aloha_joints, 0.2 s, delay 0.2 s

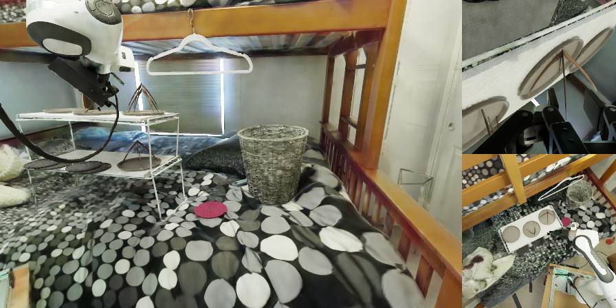R joints 35 -22 -1 -138 70 132 -48, 413 -369 547, 85 2 -53, 41 62 67, 33. Camera -498 -238 587, 77 -56 -31, -60 -80 -2
[0.608, -0.386, -0.009, -2.407, 1.217, 2.299, -0.840, 0.37]

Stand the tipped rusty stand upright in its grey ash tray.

[0.637, -0.321, -0.009, -2.354, 1.314, 2.318, -0.948, 0.36]
